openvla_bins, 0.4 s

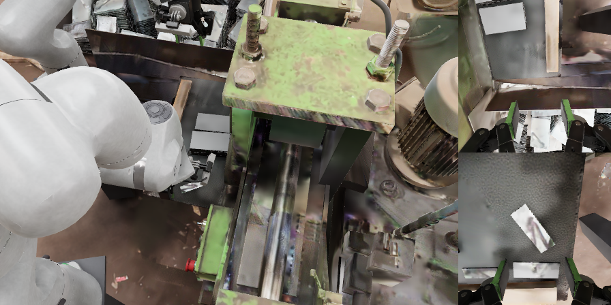R -151 83 1058, -1 48 88, -20 86 -47, 75. L -105 -302 1029, 1 49 87, -98 -15 9, 59. Camera 974, 0 -49 -87

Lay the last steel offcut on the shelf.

128 126 125 128 128 127 216 128 128 128 128 128 128 174
